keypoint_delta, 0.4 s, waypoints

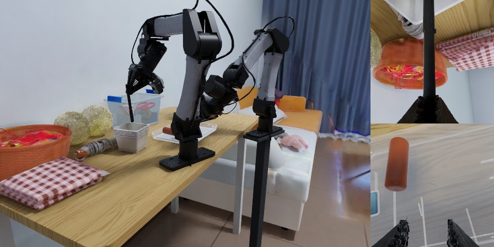R 52 271 1053, -63 67 38, 63 17 76, 33. L -190 129 903, -52 78 -35, 58 1 -82, 11. Camera 349, 0 26 96, 100 0 0

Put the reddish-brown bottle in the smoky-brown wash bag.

R478518469490483507482483502 L502499500494502512506501494
